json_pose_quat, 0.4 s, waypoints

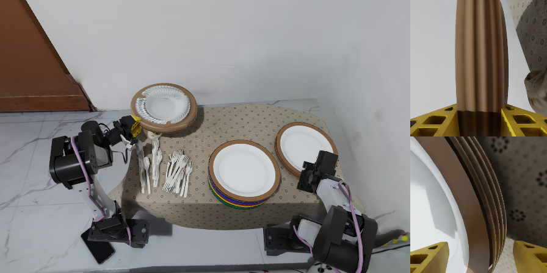R 239 -376 38, 47 -9 -88, -85 20 -48, 54. L 381 288 138, 69 -72 -8, -7 4 -100, 29. Camera -159 19 965, 51 1 -86, 5 -100 2
{"right": {"position": [0.239, -0.376, 0.038], "rotation": [0.162, -0.601, 0.759, -0.190], "gripper": 0.054}, "left": {"position": [0.381, 0.288, 0.138], "rotation": [0.247, -0.282, 0.678, -0.632], "gripper": 0.029}}

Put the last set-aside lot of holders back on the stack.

{"right": {"rotation": [0.162, -0.602, 0.759, -0.190], "gripper": 0.012}, "left": {"rotation": [0.246, -0.281, 0.678, -0.633], "gripper": 0.000}}
